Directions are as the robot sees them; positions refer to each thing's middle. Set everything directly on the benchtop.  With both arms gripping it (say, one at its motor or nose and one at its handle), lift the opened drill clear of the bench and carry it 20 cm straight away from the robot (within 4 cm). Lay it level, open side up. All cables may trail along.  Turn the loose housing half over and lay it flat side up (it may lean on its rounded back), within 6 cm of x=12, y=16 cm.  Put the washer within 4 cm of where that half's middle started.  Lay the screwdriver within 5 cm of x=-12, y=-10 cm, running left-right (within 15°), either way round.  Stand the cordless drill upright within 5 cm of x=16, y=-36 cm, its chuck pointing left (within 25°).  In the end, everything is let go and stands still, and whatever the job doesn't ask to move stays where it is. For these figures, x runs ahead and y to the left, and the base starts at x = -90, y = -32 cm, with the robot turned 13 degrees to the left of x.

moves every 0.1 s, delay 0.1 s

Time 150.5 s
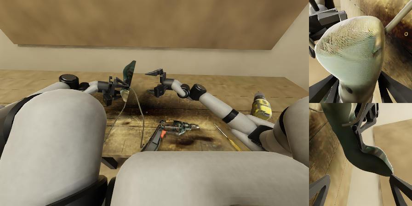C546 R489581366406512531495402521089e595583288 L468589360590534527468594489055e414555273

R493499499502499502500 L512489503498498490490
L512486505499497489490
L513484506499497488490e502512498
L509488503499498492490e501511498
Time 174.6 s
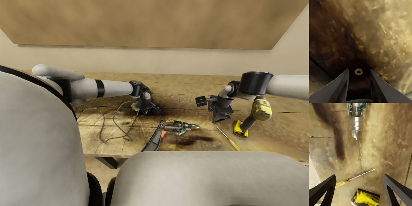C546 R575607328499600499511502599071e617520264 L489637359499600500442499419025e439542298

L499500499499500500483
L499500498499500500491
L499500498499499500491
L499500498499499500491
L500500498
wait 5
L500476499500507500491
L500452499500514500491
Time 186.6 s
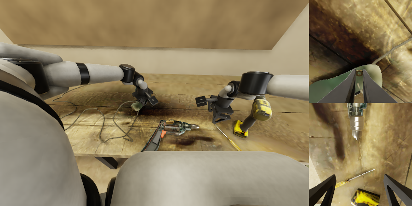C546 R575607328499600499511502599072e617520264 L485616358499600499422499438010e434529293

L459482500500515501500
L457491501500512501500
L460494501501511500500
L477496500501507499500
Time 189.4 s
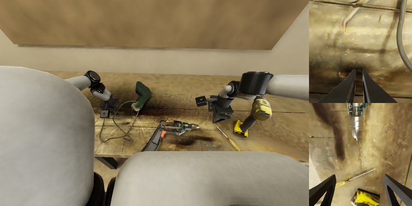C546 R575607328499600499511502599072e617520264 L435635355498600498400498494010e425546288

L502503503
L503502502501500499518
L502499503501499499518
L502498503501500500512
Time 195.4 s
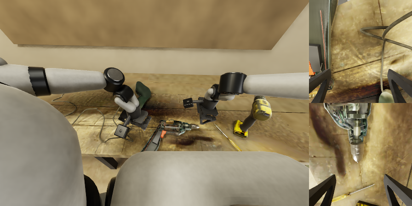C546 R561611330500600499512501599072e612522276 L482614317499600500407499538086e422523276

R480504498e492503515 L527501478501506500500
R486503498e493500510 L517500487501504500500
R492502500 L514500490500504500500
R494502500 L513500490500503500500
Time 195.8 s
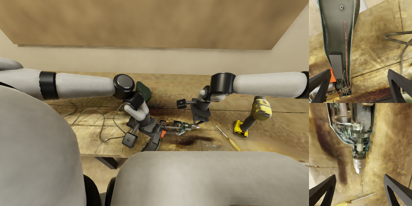C546 R554613329499600499511501599072e609524281 L491615310499600500410499544086e424524279

R492502499 L515500487500504500500
R493502498 L512500490
R495503498 L510500492
R497502500 L508500494500502500500
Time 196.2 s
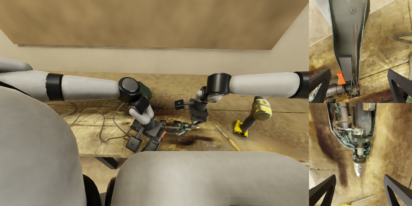C546 R552613329499600499510501599072e608525283 L495615306499600501412499547086e425525281

R496501500 L507499494
R497501500 L507500494
R496501499 L507500493500502500500
R497502499 L507500493e505495504
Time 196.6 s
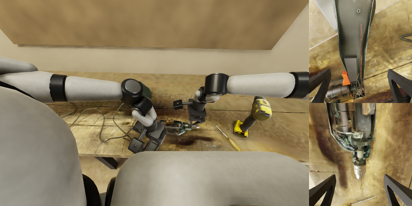C546 R551614329499600499510501599072e608526284 L498615305499600501412499548086e426526282

R498501499 L504500495e505494503
Re498496501 L502497500
Re498496501 L501497504
L501498502
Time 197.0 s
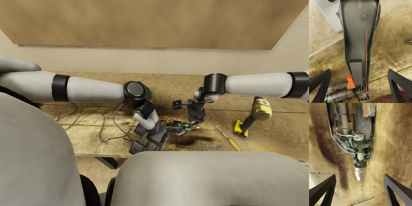C546 R550614329499600499511501599072e607527285 L499616302499600500413499550086e427525282

L502498502
L502498502
L502498502
L501498502
L501498502
L501498502
L501498502
L501498502
L501498501
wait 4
R502514500501501500500 L502513501
R504527500 L504527501500502500500
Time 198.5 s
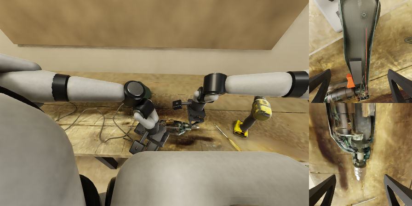C546 R550615330499600500511500599072e607527285 L499616303499600501413499550086e427526283

R505533497 L504532498
R504519499 L503519493
R502513502 L502514496
R501514503 L500516497
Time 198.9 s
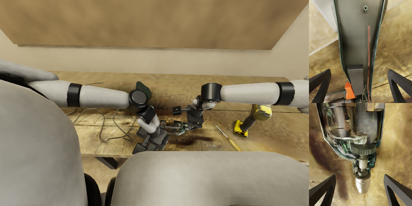C546 R551624328499600499512501599072e607532287 L500625304499600501414499551086e428532286

R502516502 L499518496
R501514500 L500515494
R501511502 L501512496
R501507501 L500508495
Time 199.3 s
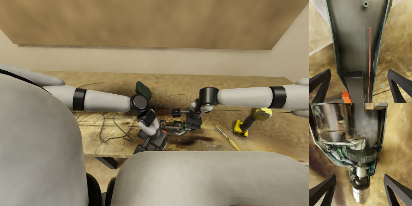C546 R551629329499600499512501599072e607535288 L500630304499600502414498551086e429535288

R501506501 L500507496
R502506502 L499508497
R502508502 L499509496
R502507501 L499508495
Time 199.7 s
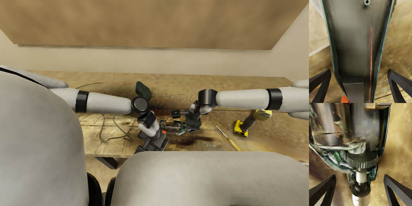C546 R551632329499600499512501599072e607537288 L501633304499600502414498551086e429537288

R501506502 L500507496
R501504502500501499460 L500505496499500500460
R501502502500501500460 L500503496499500500460
R502500502501500500460 L499502495499500500460
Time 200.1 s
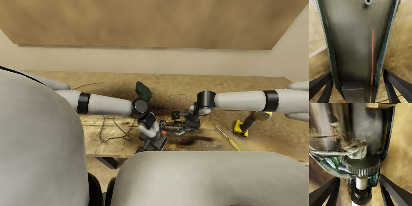C546 R551634329499600499512501599049e606539289 L501635304499600502414499551066e429538289

R503500501500500500462 L498501496499500501460
R501499500500501500465 L499501497499500501460
R501499501500501500465 L498501496499500501460
R501499501500500500465 L499501497
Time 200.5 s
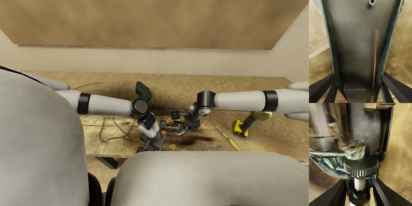C546 R551634329499600499512501599037e606538289 L501635304500600501414499551059e429538289

L499501497
R502499501 L499501496
R502499501 L499501497
L499501497
L499501497
L499501497
L499501497
L498501497
R501482501 L498484497
R501464501 L499466497
R502455507 L499458504
R503455519504501499490 L499459517
R504471531503501499490 L500475529
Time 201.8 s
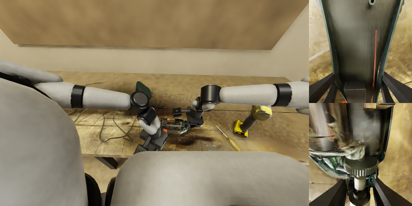C546 R552624328499600496512504599037e607532287 L502625303500600499414501551059e429532288

R505484538 L501487536
R505492539 L502495537
R505492539 L504495536
R505494540 L504497538
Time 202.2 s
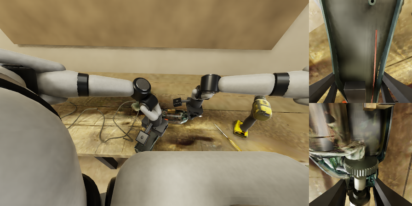C546 R553620340499600497512503599037e604529290 L503620315500600499414500551059e432531291

R506494544 L504497541
R504493528 L503496526
R504494527 L502497525
R506495534 L502498532
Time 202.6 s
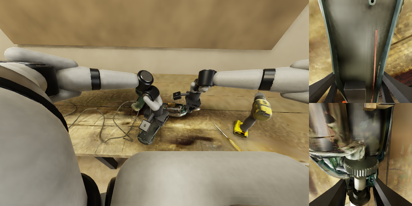C546 R554621352499600497512503599037e600531294 L504621327499600499414500551059e438533297

R506493545503500500490 L503497543
R503492530503501500490 L502495527
R503495527 L502498524
R504497533 L501500531
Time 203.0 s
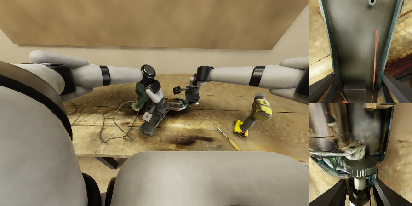C546 R556621363499600497512503599037e596533298 L506621338499600500414500551059e443536302

R505495541 L502499538
R504502535 L503506531
R503511526 L502515522
R502511515 L501513511
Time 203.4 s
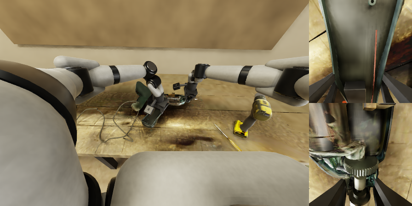C546 R557623376499600498512502599037e590537303 L507623351499600501414499551059e450541306

R501509508 L500511505
R500506508 L499509505
R501506507 L497510505
R500506505 L498509502
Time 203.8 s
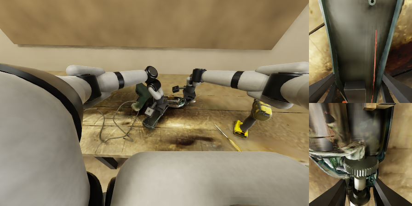C546 R557630377499600497512503599037e588541305 L507630352499600499414500551059e452546307

R500502507 L498506504
R500497508 L498501505
R501496509 L498500505
R501497509 L498501505
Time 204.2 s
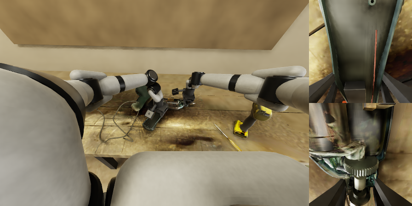C546 R557634376499600496512504599036e587544305 L507634351499600499414500551059e452549307

R501499508 L498503505
R501500506 L498504503
R501501505 L497504502e502497500
R501500504501500500528 L497503501500500500523e501495500
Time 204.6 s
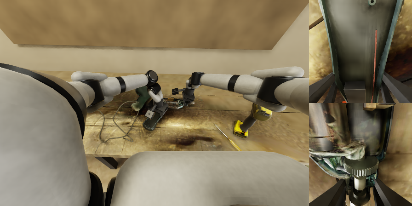C546 R557634378499600498512502599037e587544305 L507635353499600501414499551059e452550307

R501500503501500500528 L497501500500500500523
R501499503501501499526 L497501499500500501522
R499499502501501500507 L498500499500500501505
R499499502e502504499 L498500499
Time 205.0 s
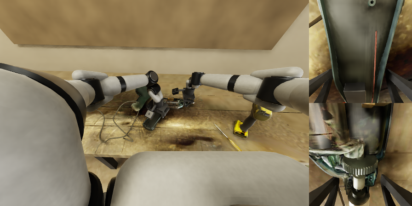C546 R558634378500600498512502599062e587544305 L507635353499600501414499551080e453549307

L498500500
L498500499
R498500498 L498500499
R498499499 L497500499
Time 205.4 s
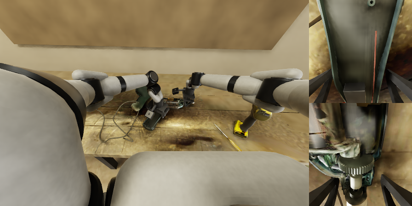C546 R558634379500600500512500599062e587545305 L507635353499600501414499551080e453549307

R498499500 L498500499
L498500499
L498500499
L498500499
L498500499
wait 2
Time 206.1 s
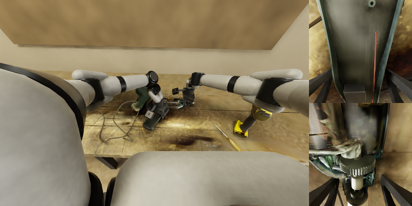C546 R558634379500600499513501599062e587545305 L507635353499600501414499552080e453548307

hold
R500475500 L499475500
R500451500 L499451500
R507435499501503500528 L494441505501499500500
R515435497502507499528 L487447505501498500500
R519451491501509500517 L479468500500494501500
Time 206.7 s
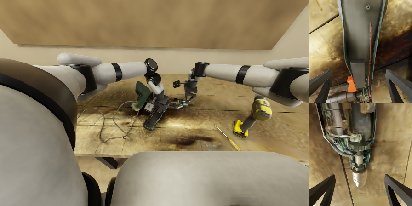C546 R558617378499600500515500599080e591536303 L507618353500600500413500550080e451537306

R520462488501510500500 L475482497499490501500
R519468486500510500500 L474488498499487500500
R514478491500507500500 L482490500499491500500
R513475492500507500500 L481491500499491500500
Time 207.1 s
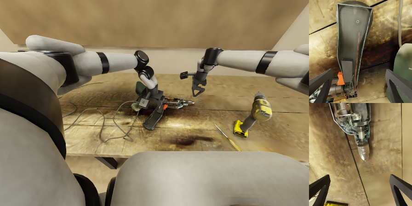C546 R565602374499600501528499596089e596527297 L498611351500600498408501538080e446529302

R514472488500508501500 L478493497499490500500
R516465487501509501500 L470493498499487501500
R514474493501507500500 L477494500499491501500
R513476491500508500500 L478493499499491500500
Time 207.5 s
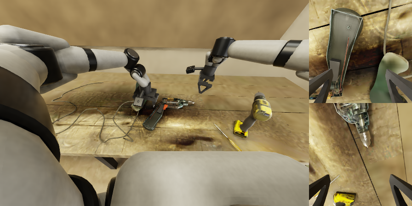C546 R571593370499600502538499593089e599521292 L489609351500600496403501525080e441525298

R514474487500509501500 L474493497499488499500
R517470487501510500500 L468492498499486500500
R521471488501512500500 L465491498498485501500
R519475486501513501500 L465490497498484500500
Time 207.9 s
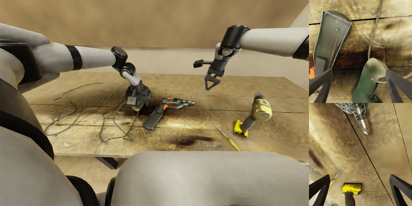C546 R577584366500600502550499587089e602516288 L480607349502600494400502509080e436521292

R514481488501510501500 L472492499499487500500
R516486489501512501500 L467492498499487501500
R517490488501514501500 L466491497498485500500
R515493490501511500500 L471492498499487500500
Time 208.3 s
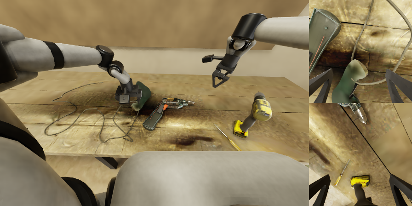C546 R583577361499600502564499577089e604513283 L469604347504600492401503490080e433518287

R517496489501512500500 L468492499499486501500
R517499487501514501500 L467491496498485500500
R515500488500512501500 L472492498499487500500
R518501486500513500500 L482495500500493500500
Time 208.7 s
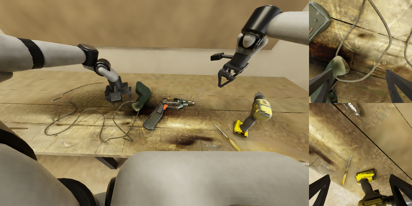C546 R589575357499600505576498565089e607513280 L457601346505599490404502471080e430516282

R519501484501516501500 L496498500
R523501482501518501500e510503488
R528505480499519500500e506495486
R527502481499519500500
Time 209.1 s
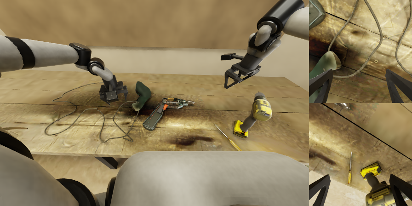C546 R596576352499600506589498546089e611515276 L453600346505599491406502467080e429515280

R527495485502519500500
R527496484502520501500
R528498483502520500500
R527494486503520500500
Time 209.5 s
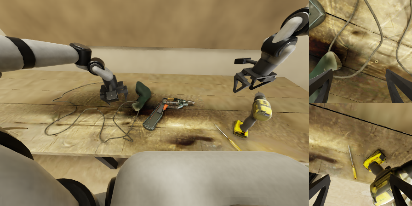C546 R605577344500600506598499522089e612512270 L454600346506599490406502467080e429515280

R526490488503519500500e490480483
R527492486503520500500e490481484
R524491488504519500500
R519489493504517500500
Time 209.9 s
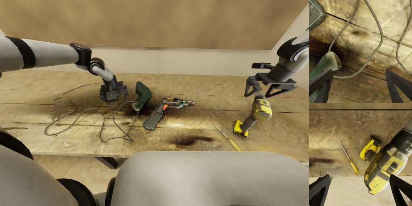C546 R615578337501600506600499495089e610506264 L454600346506599490406502467080e429515280

R521493490503515500500
R518495491502512499500
R508493499502507499500
R506492502502506499500
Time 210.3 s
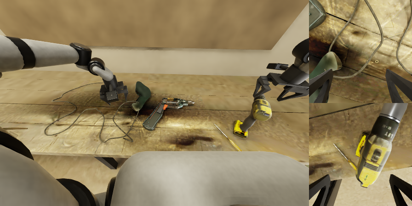C546 R622577333502600508597500477089e607503260 L454600346506599490406502467080e429515280

R507494500502506500500
R510496497502506499500
R510495497502506499500
R509496497501506499500
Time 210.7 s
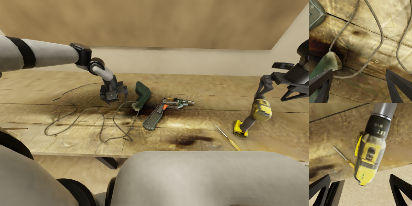C546 R624576332502600508595500470089e605501259 L454600346506599490406502467080e429515280

R508495499502506500500
R507495499502506499500
R505496498501504500500
R503498498500503500500
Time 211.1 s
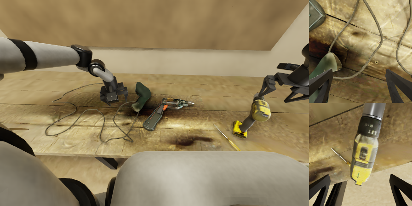C546 R627576331503599510594501465089e605501259 L454602345506599490405502467080e429515280

hold
hold
R502499499
hold
hold
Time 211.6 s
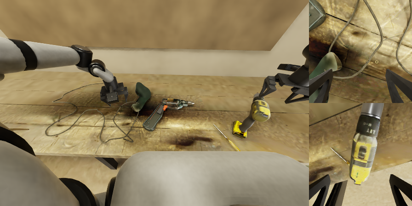C546 R627577331502599510594501465089e605501258 L454602346506599490406502467080e429516280

hold
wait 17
R501514498500500500500
R503528496
R502533493
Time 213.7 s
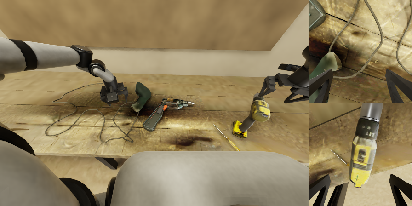C546 R628579332503599512593502463089e606501259 L454602346506599490406502467080e429516280

R502531495
R500525500e497502511
R499524500e497501511
R499517503
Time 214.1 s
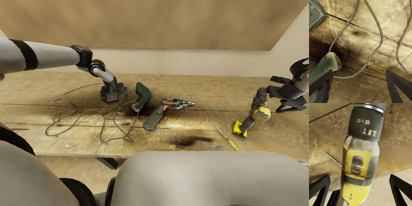C546 R629592329502600510593502463089e607504260 L454602346506599490406502467080e429516280

R499505507
R500505504
R501508502
R501509502
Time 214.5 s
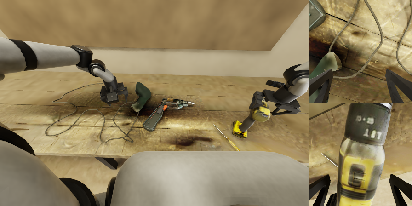C546 R629596330502599510593502463089e606505263 L454602346506599490406502467080e429516280

R500506502
R501505502
R501506502
R501506501
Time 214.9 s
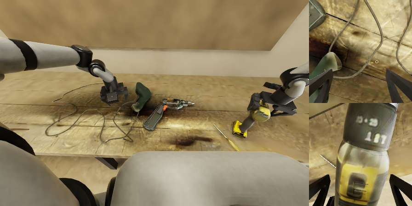C546 R629599331502599510593502463089e607506264 L454602346506599490406502467080e429516280

R501505501
R501503501500499499460
R501501501500500499460
R500500500500499500460
